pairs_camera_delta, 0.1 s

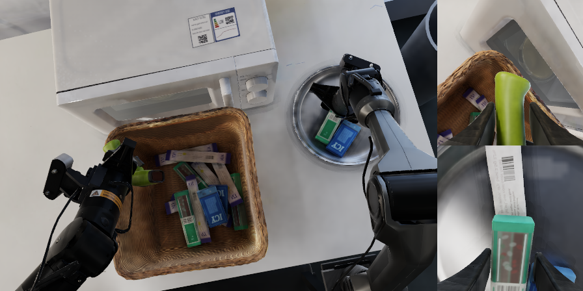R 290 -87 872, 16 10 98, 86 47 -19, 41. L -177 23 663, -1 -50 87, 47 -77 -44, 31. Camera 889, -10 -21 -97

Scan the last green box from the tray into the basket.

R: position x=+0 y=+2 z=+2 rotation rx=+0.4 ry=-0.2 rz=-0.7 grip=-7 | L: rotation rx=+0.0 ry=+0.1 rz=+0.0 grip=-31
